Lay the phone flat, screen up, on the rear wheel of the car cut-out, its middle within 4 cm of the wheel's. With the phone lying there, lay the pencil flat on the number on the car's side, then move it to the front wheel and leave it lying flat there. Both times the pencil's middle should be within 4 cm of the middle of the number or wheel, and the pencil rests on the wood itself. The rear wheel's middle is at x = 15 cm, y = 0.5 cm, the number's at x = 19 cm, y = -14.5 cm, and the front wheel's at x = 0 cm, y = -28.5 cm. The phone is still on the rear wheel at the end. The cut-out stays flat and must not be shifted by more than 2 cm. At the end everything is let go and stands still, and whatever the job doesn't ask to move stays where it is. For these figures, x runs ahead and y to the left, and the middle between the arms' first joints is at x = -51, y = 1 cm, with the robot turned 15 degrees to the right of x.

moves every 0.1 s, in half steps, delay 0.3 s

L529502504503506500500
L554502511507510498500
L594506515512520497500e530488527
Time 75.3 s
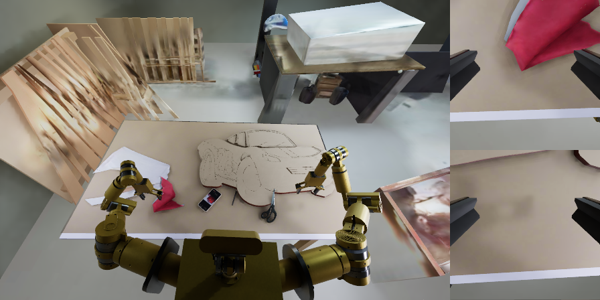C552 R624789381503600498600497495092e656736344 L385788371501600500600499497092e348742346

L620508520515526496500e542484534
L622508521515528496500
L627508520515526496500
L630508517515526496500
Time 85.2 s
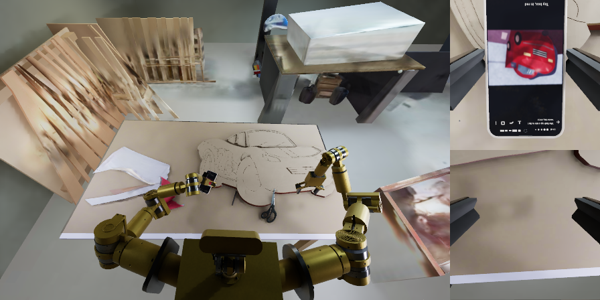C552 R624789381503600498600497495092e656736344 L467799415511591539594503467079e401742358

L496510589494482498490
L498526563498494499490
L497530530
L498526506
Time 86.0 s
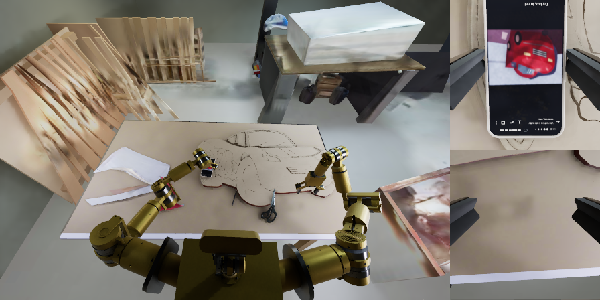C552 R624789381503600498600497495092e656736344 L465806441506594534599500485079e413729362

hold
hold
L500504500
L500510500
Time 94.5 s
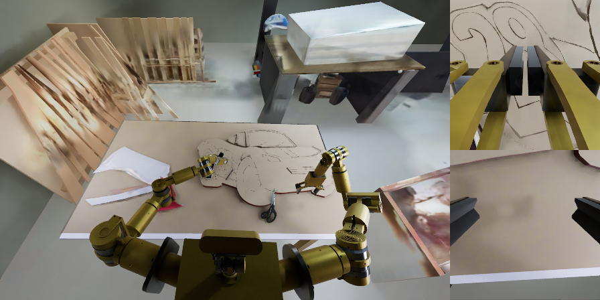C552 R624789381503600498600497495092e656736344 L499801457534577554585500447004e413727363

L516448429500502500528
L522450397501502498528
L525478384503502500535
L523506382502502501519
L517534428499502502511
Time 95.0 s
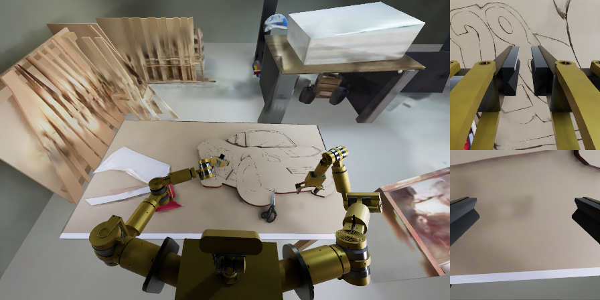C552 R624789381503600498600497495092e656736344 L502791443534577554585500447028e409728363

L508548476
L500534497
L498514496
hold
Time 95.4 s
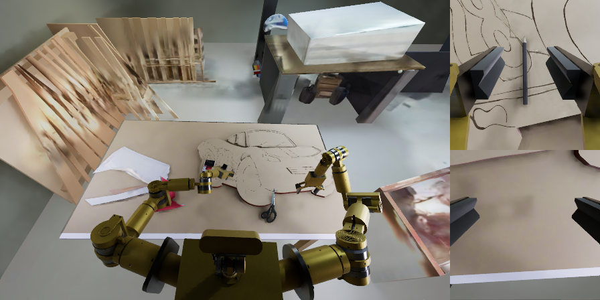C552 R624789381503600498600497495092e656736344 L505795429534576555585500447047e407732362

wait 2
L502512504
L505526504500496500500
L500528503
L502526497
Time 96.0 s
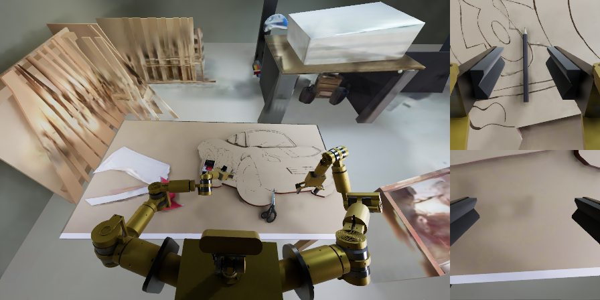C552 R624789381503600498600497495092e656736344 L505798429534577555585500447047e407735361

L500520497
L500518497
L500510500
L500504500
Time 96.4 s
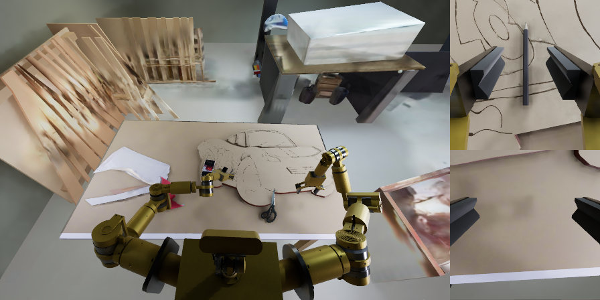C552 R624789381503600498600497495092e656736344 L505803429533577555586500449047e408736360

hold
hold
L500504500
L500506500
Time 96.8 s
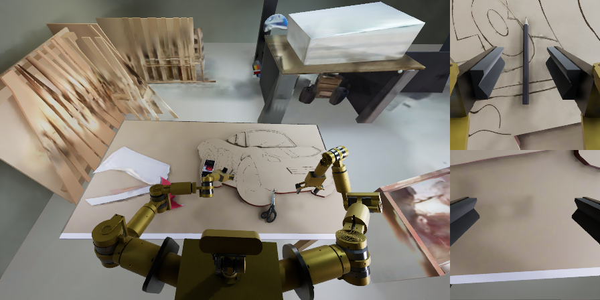C552 R624789381503600498600497495092e656736344 L505804429533577555586500449047e408737360

hold
hold
hold
hold
L500500500500500500460
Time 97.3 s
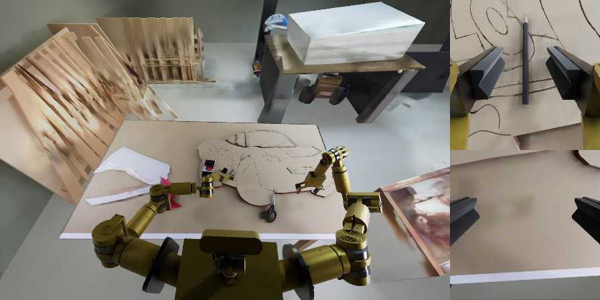C552 R624789381503600498600497495092e656736344 L505805429533577555586500449047e408737359

L500500500500500500460
L500500500500500500471
L500500500500500500491
hold
hold
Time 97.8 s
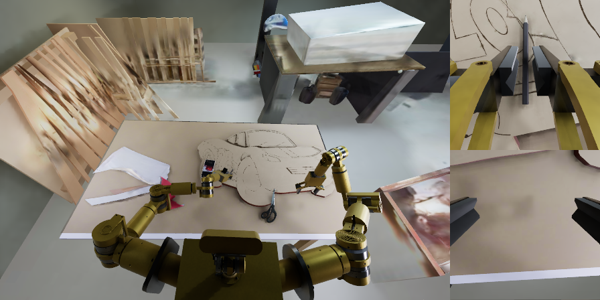C552 R624789381503600498600497495092e656736344 L505805429533577555586500449005e408737359

hold
L500500500500500500508
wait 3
L498476506
L498454513
L490444553501502498500
L484444588
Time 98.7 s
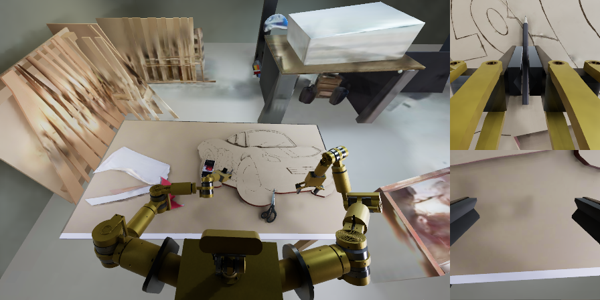C552 R624789381503600498600497495092e656736344 L504805429532577555586500449006e408736360

L473462612
L474478618500500500500
L480510587
L487532560
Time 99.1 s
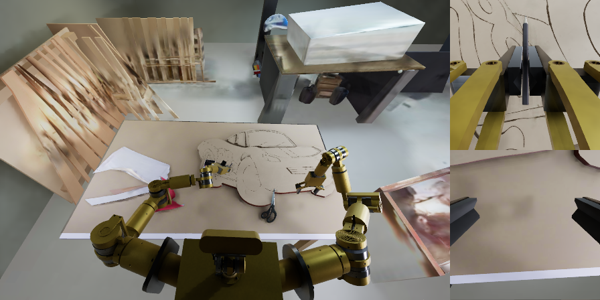C552 R624789381503600498600497495092e656736344 L502796444534577554585500447006e409730363

L496540525
L499530504
L501514498
L498506499
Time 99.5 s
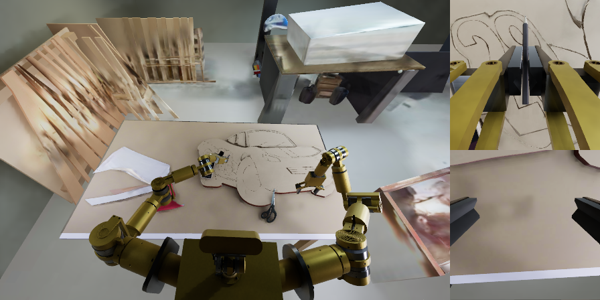C552 R624789381503600498600497495092e656736344 L498799459534577555585500447006e413726363

hold
hold
hold
hold
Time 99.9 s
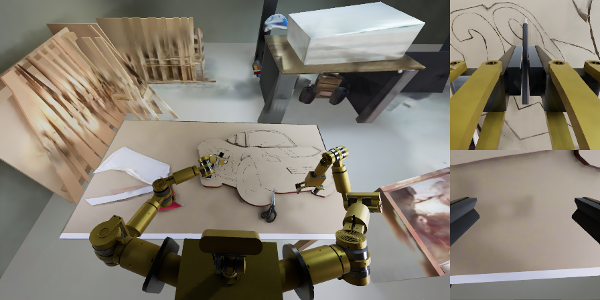C552 R624789381503600498600497495092e656736344 L499801458534577554585500447006e415727362

L500506500
L500514500
L500516500
L500512500
L500508500
L500506500
L501502498500502500540
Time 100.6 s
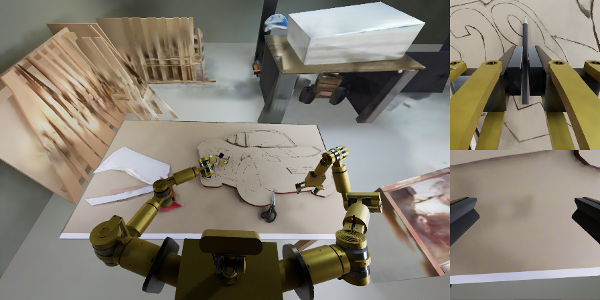C552 R624789381503600498600497495092e656736344 L499803458534577554585500447006e415728362

L501500498500502500540
L499494502500500500531
L500490500500500500512
L500480500
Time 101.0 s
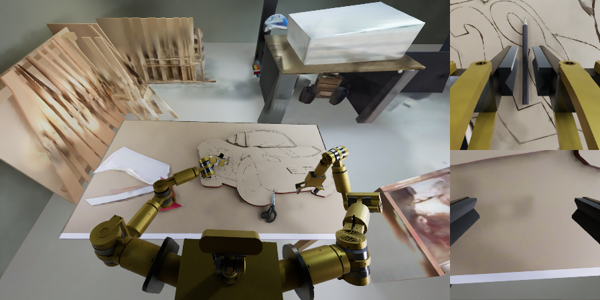C552 R624789381503600498600497495092e656736344 L499804458534577554585500447036e415728362

L500472500
L500472503
L500478503
L499488502
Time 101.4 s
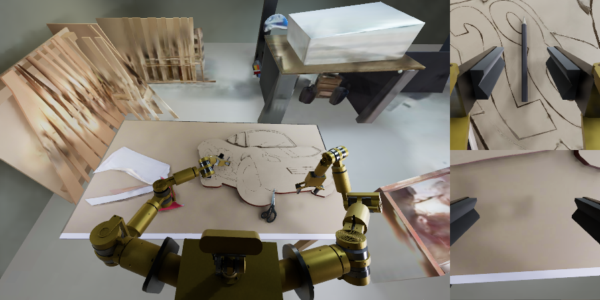C552 R624789381503600498600497495092e656736344 L499802457534577554584500446047e415728362

L499496502
hold
hold
L498512499
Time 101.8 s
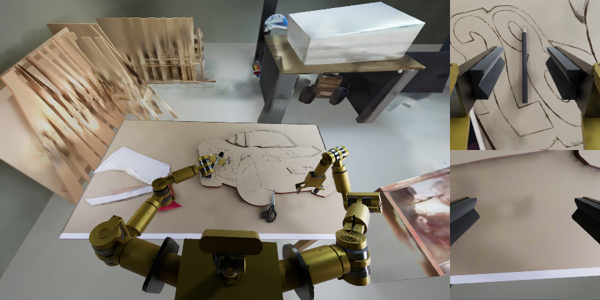C552 R624789381503600498600497495092e656736344 L499799457534577554584500446047e414726363

L500524497500498500500
L498528499
L498526499
L501520498
L501516498
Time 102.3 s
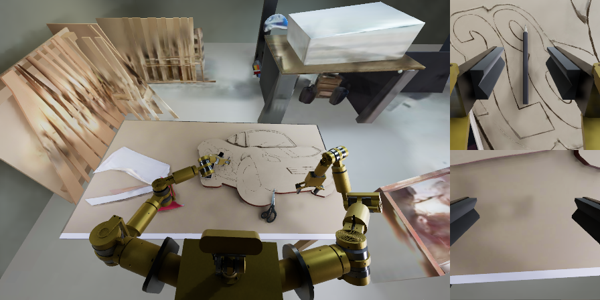C552 R624789381503600498600497495092e656736344 L499801458534577554585500447047e414727362

L501508498
L498504499
hold
hold
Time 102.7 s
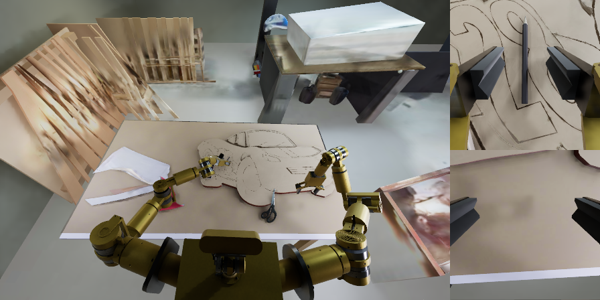C552 R624789381503600498600497495092e656736344 L499804458534577554585499448047e415729361

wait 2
L500500500500500500460
L500500500500500500460
L500500500500500500471
L500500500500500500491
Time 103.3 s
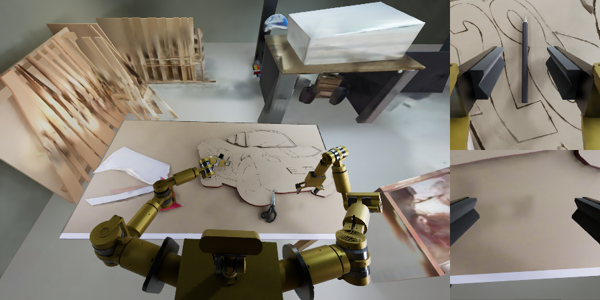C552 R624789381503600498600497495092e656736344 L499805458534577554585500448026e415729361

hold
hold
hold
L500500500500500500508
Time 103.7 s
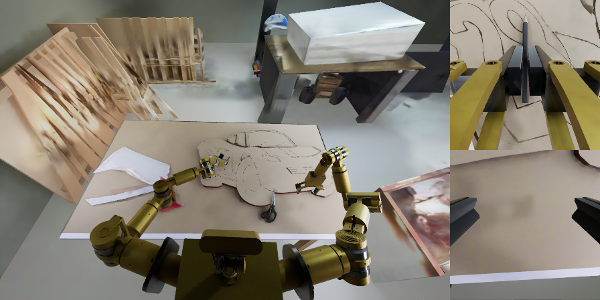C552 R624789381503600498600497495092e656736344 L499805458534577554585500448006e415729362

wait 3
L506476495
L513452490
L545446464501508498500
L574448438501516498500
L589470424500518500500
L597484420500518500500
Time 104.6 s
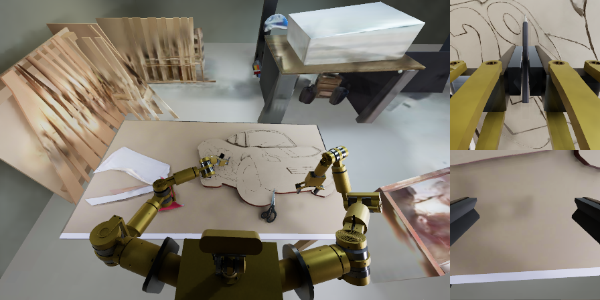C552 R624789381503600498600497495092e656736344 L502799454535577554584500446006e416727362

L599492414500520500500
L596492415501520498500
L596494415501520498500
L596496415500518500500
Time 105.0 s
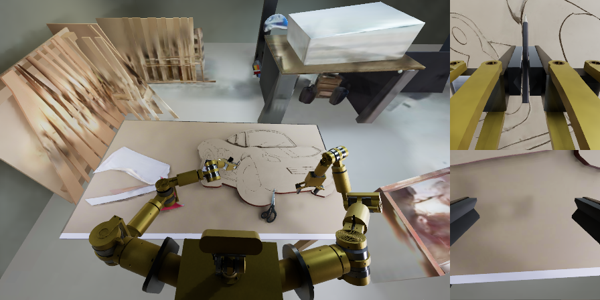C552 R624789381503600498600497495092e656736344 L521794438541577549576500435006e421725360

L576518432500514500500
L558540449500510500500
L526544472
L510532487
